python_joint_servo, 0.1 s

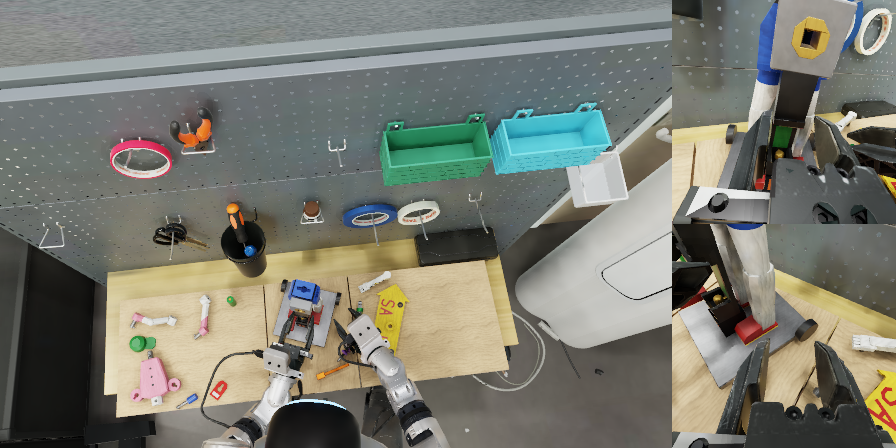R joints -14 -15 30 20 14 -1 14, 296 -19 103, 68 60 -42, 65 -76 -2, 37. L joints -3 16 -37 29 -7 -44 22, 280 70 147, 98 -20 3, -20 -98 0, 36. Camera 75 -10 1257, 36 2 -93, 8 -100 1
right.servo_j([-0.239, -0.255, 0.527, 0.354, 0.237, -0.011, 0.240])
right.gripper.move(0.037)
left.servo_j([-0.047, 0.274, -0.638, 0.507, -0.128, -0.766, 0.385])
left.gripper.move(0.036)

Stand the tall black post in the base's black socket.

left.servo_j([-0.014, 0.280, -0.629, 0.489, -0.106, -0.790, 0.405])
left.gripper.move(0.038)
